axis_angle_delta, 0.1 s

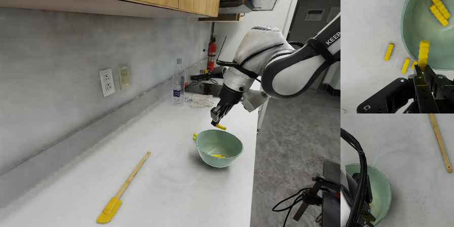R 582 -5 125, 29 -2 -96, 10 99 1, 9. Camera 362 540 456, 56 -68 -47, -77 -64 1

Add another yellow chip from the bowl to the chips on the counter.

position: 3.9 -2.8 -0.5; rotation: 0.03 0.23 -0.97 8.8; gripper: 0.0
